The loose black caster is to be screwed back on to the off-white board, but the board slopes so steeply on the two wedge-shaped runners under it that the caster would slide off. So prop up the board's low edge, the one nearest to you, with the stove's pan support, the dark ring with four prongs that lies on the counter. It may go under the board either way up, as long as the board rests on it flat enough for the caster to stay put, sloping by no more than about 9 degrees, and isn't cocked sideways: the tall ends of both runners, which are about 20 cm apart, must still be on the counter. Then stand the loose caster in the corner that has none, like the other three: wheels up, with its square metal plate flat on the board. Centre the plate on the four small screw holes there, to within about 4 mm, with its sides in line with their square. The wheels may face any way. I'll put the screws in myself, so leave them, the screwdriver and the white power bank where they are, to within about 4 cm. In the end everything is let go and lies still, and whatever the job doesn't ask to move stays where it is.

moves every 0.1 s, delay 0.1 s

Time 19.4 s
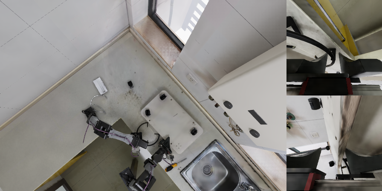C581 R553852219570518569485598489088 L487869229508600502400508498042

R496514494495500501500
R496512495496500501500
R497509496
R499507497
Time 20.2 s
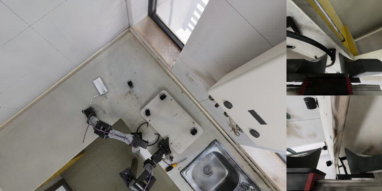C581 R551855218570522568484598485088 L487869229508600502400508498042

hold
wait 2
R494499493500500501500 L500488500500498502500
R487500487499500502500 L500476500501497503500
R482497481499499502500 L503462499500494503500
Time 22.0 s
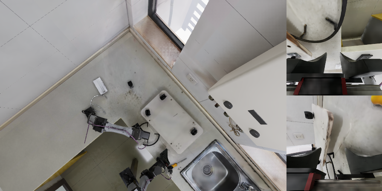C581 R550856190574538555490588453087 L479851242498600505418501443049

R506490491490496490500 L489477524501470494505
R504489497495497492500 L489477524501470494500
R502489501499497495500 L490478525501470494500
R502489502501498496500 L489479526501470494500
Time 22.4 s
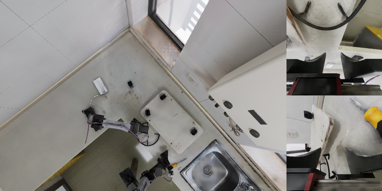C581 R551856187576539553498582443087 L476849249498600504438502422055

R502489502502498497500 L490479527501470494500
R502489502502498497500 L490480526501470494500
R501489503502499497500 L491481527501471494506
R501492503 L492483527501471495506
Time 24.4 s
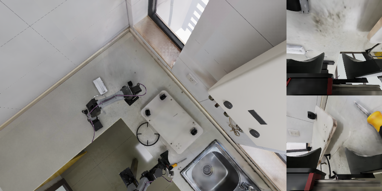C581 R552854187576535554501583444087 L469846295500600499570499429067

L507495530497471497500
L506495530497471498500
L506496530496472498500
L506496529496472498500
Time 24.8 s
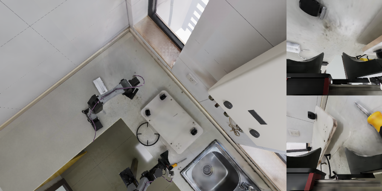C581 R552854187576535554501583444087 L470848306501600495587496451071

L506496529496472498500
L506496529496472498500
L507497530496472498500
L507497530495472499500
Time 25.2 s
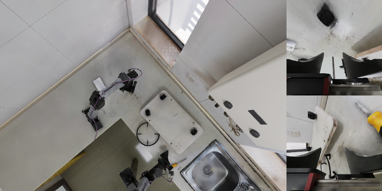C581 R552853187576535554501583444087 L471849315503599490597494477071

L507497530495471499500
L507498530495471499500
L506500529495471499500
L507501528495472500500
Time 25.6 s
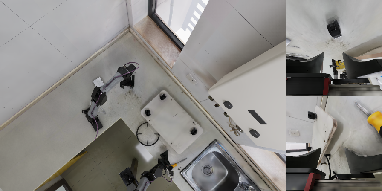C581 R552853187576535554501583444087 L472852325506599485600495505071

L506499519497479500500
L507500516497482501500
L507500514498483501500
L506501516498484501500
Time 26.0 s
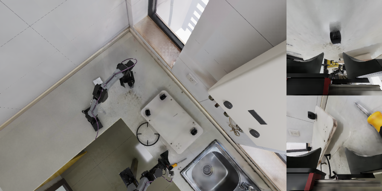C581 R552853187576535554501583444087 L473854331508598481597497526071

L503501514498485501500
L503500513499487501500
L504498511499489501500
L504498511499490501500
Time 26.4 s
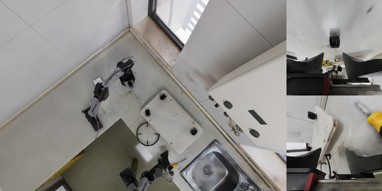C581 R552853187576535554501583444087 L474857335509597478593500538071

L504499511499490501500
L503500512499489501500
L502498510500491501500
L502496507501494500500
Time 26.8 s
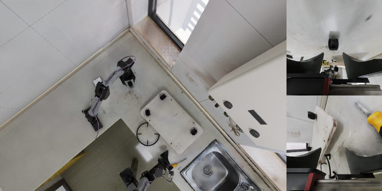C581 R552853187576535554501583444087 L474859337509597477589503545071

L502494505501496500500
L501493504502497500500
L501493505502497500500
L501493504
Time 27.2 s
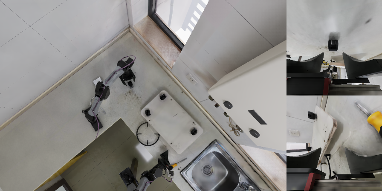C581 R552853187576535554501583444087 L474859337509597476588503547071

L501494504
L500495503
L499497502
L499497502
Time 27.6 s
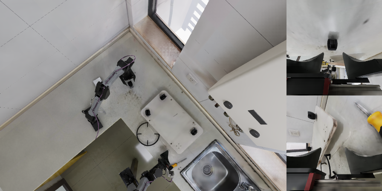C581 R552853187576535554501583444087 L475858338510597477587503549071

L499498501
L500498501
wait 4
L499508499
L499516498
L498517495499499500500
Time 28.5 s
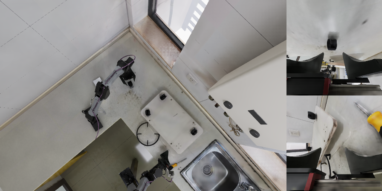C581 R552853187576535554501583444087 L475859339510597478587502549071

L497515493
L498511494
L498508494
L499505495
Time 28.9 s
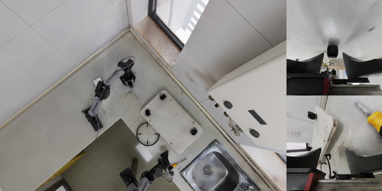C581 R552853187576535554501583444087 L475866338509597477587503550071

L500503495500499499493
L500502496501499499493
L500502495
L500501495
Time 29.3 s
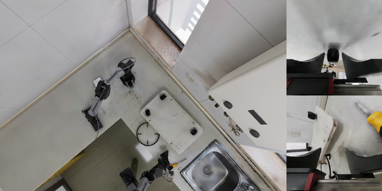C581 R552853187576535554501583444087 L474870338509597477586504551065

L501498496
L501495496
L501494496
L501494497
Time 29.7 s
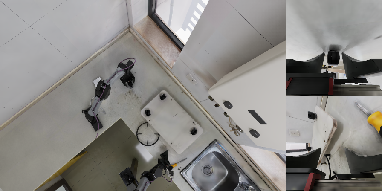C581 R552853187576535554501583444087 L474871337509597477586504551065

L501494496
L501494497
L501494497
L502495498
L501498498
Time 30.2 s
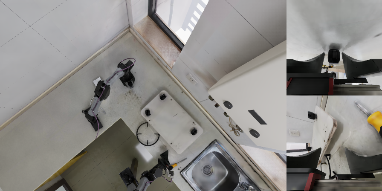C581 R552853187576535554501583444087 L474870337510597478586503551065

hold
hold
hold
L501500500500500500460
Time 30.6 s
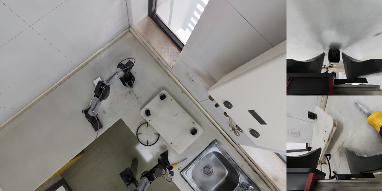C581 R552853187576535554501583444087 L474870337510597478586503551065

L501500500500500500460
L500500500500500500460
L500500500500501500467
L500500500500500500467
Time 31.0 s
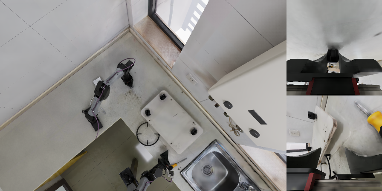C581 R552853187576535554501583444087 L474870337510597478586503551034

L500500500500500500467
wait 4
L500488500
L500477500
L504457498502502497490
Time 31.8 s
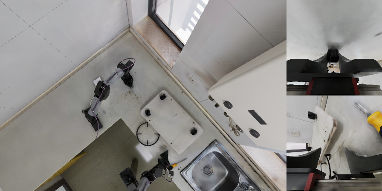C581 R552853187576535554501583444087 L473869336509597476586504551034

L509441498506504494490
L515440489511509489490
L521446480514513484490
L520458469513516484490
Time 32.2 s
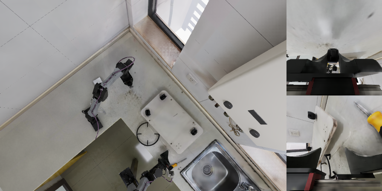C581 R552853187576535554501583444087 L475853334513598482587497548034

L518470463510518486490
L516478462509519487490
L516479463509519487490
L516478464510519486490
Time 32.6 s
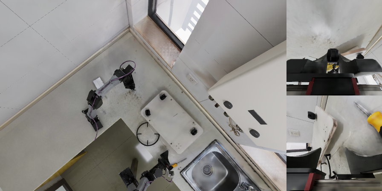C581 R552853187576535554501583444087 L482841323528596494592475531034

L517477464511519485490
L517479464510519486490
L517481463510519486490
L517483464510519487490
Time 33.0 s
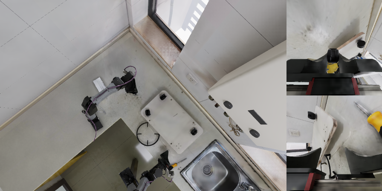C581 R552853187576535554501583444087 L489833312543590502590457510034

L516484464511519487490
L517485465511519487490
L517487465511519487490
L517489465511519487490
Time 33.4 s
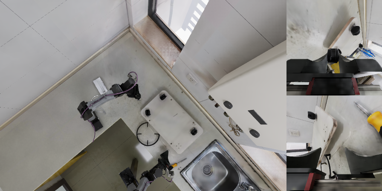C581 R552853187576535554501583444087 L495826301558581504581443487034

L517490465512519488490
L517491465512519488490
L517492466513519488490
L517494467513518488490
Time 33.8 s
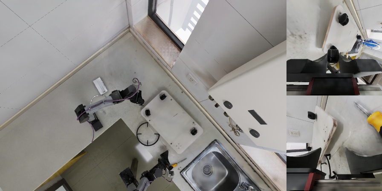C581 R552853187576535554501583444087 L502821290571570503567434465034

L517495467513518488490
L517497467513519488490
L517498467513519488490
L518499467514519488490
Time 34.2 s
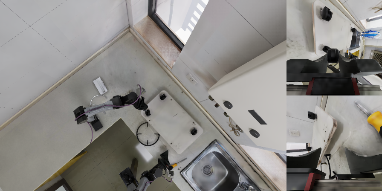C581 R552853187576535554501583444087 L508818279582557499548431446034

L518500466514519488490
L518502467515519488490
L518506468515518488490
L520511468515518489490
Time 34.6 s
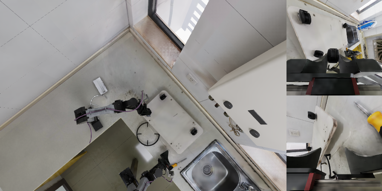C581 R552853187576535554501583444087 L515814268590542491524433429034

L521517468515518491490
L522523468515518492490
L522525468515518492490
L522525468516519491490
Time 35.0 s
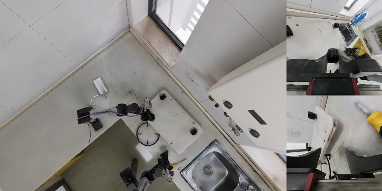C581 R552853187576535554501583444087 L521812258594528481500442418034

L522526468516519490490
L524525468516519489490
L524523468516519489490
L526521468517519488490
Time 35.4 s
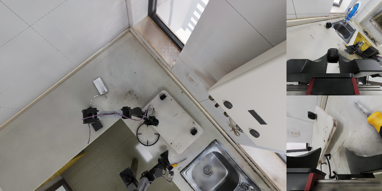C581 R552853187576535554501583444087 L528817248593519468479456413034

L528514468517519485490
L528512468517519484490
L528515468517519484490
L528519468517519484490
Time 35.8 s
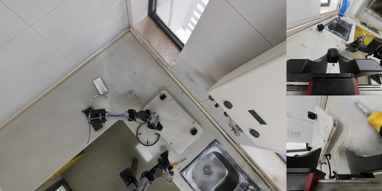C581 R552853187576535554501583444087 L535821238588512454458473413034

L528521468517519484490
L528523467516518485490
L528524468514516485490
L522520475511512488490
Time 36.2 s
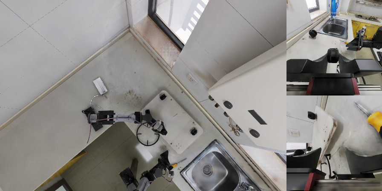C581 R552853187576535554501583444087 L543826229580507441441492420034

L519521480508509492490
L519520484506506495490
L519520486504504496490
L517522487503503498490
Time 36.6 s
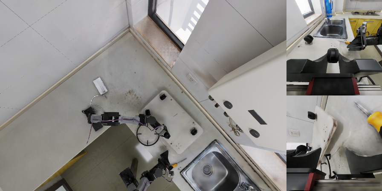C581 R552853187576535554501583444087 L549829223576505435435502424034

L513521490503503499490
L512519492502502499490
L512517494
L512518493
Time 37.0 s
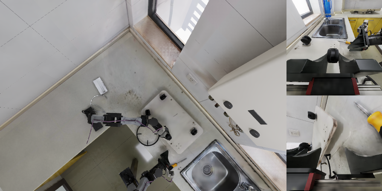C581 R552853187576535554501583444087 L552832220575505433433503426034

L511519493
L511520493
L511519494
L510517496
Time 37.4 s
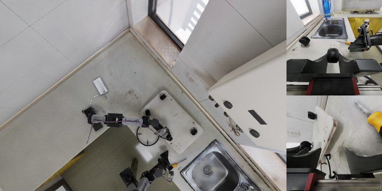C581 R552853187576535554501583444087 L553833218574504433433504426034

L508516498
L507515499
L506515499
L506516499
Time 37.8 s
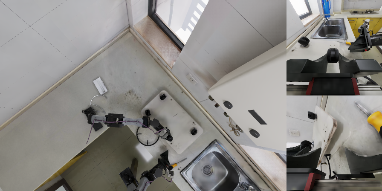C581 R552853187576535554501583444087 L554834217574504432432504426034

L504515499
L503509500
L502502499
L501497500
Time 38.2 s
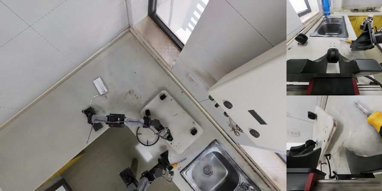C581 R552853187576535554501583444087 L555838217573506432432504427034

L500497500
hold
hold
L508501493
L516502486500499499490
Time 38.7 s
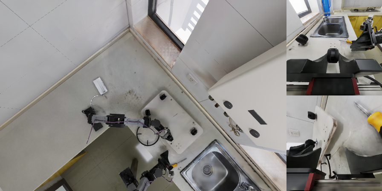C581 R552853187576535554501583444087 L556838217573505432432505427034

L524506477500498499490
L525511475500497500490
L519512482500497501490
L517510488500497501490
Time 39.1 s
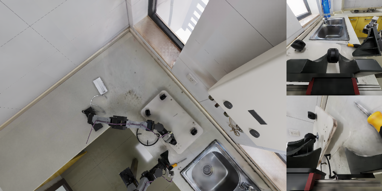C581 R552853187576535554501583444087 L563839209574504433433506426034

L517506492
L513503496
L511505497
L509507494
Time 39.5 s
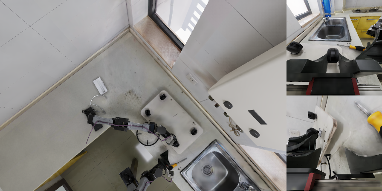C581 R552853187576535554501583444087 L568840206575504434434506425034

L509508492
L506508494
L506507496
L506506497
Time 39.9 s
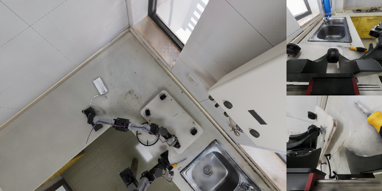C581 R552853187576535554501583444087 L570841203575504434434506425034

L507506496
L507507495
L504508496
L502507498
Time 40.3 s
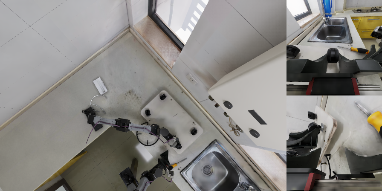C581 R552853187576535554501583444087 L572841202575504434434506425034

L501505500
L501504501
L500504501
L500505501
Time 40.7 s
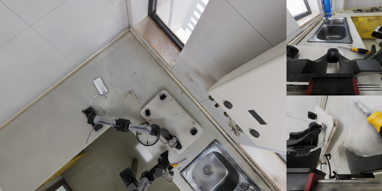C581 R552853187576535554501583444087 L572842202575504434434506425034

L500505501
L500505501
L500505501
L500504501
L500502501
hold
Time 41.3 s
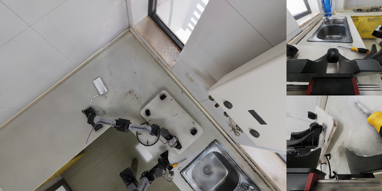C581 R552853187576535554501583444087 L572843202575504434434506425034

hold
L500503502
L499504502
L499505502
L499507501
L498507500
L498508500
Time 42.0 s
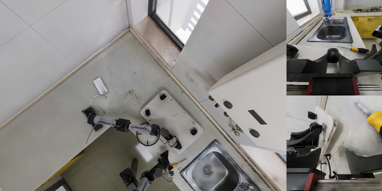C581 R552853187576535554501583444087 L573842202575504434434506425034

L498508500
L499506500
L499506500
L499506500
L499505500
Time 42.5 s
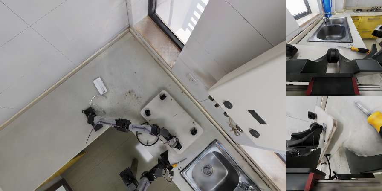C581 R552853187576535554501583444087 L572843202575504434434506425034

L499505500
L499503500
L499502500
hold
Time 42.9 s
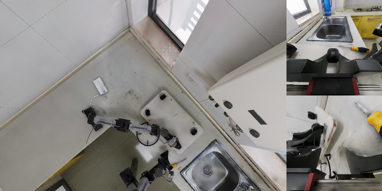C581 R552853187576535554501583444087 L572844202575505434434506425034

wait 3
L500500500
L500500500500499499525
L500500500500499499525
L500500500500500500521
